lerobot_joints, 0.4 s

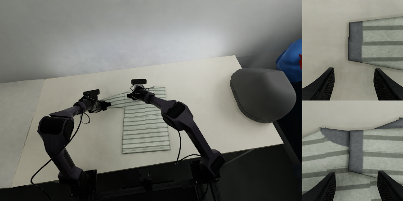R joints 32 138 -107 -26 43 59, 467 -8 46, 49 -3 -87, -5 -100 1, 52. L joints -13 110 -59 18 22 -33, 405 252 46, 40 4 -92, 12 -99 1, 51. Camera -121 -36 968, 51 -3 -86, -8 -100 -2
{"right_j1.pos": 31.8, "right_j2.pos": 138.0, "right_j3.pos": -106.9, "right_j4.pos": -26.2, "right_j5.pos": 43.2, "right_j6.pos": 58.9, "right_grip.pos": 52, "left_j1.pos": -13.0, "left_j2.pos": 109.5, "left_j3.pos": -59.4, "left_j4.pos": 17.8, "left_j5.pos": 21.8, "left_j6.pos": -32.6, "left_grip.pos": 51}

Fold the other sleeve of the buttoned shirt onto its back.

{"right_j1.pos": 31.4, "right_j2.pos": 137.6, "right_j3.pos": -107.6, "right_j4.pos": -27.2, "right_j5.pos": 43.1, "right_j6.pos": 59.6, "right_grip.pos": 52, "left_j1.pos": -12.6, "left_j2.pos": 109.3, "left_j3.pos": -60.5, "left_j4.pos": 17.6, "left_j5.pos": 21.6, "left_j6.pos": -32.6, "left_grip.pos": 52}
